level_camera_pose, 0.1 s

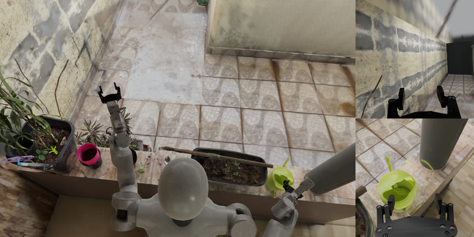R 652 1177 321, 63 58 52, 64 0 -77, 71. L -303 774 661, -33 -35 88, 94 0 35, 58. Camera 1454, 2 84 54, 100 -2 0
R663794330563558552564500423071 L424693415467465588594500535058

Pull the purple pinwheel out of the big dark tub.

L416693413461465585591500541059
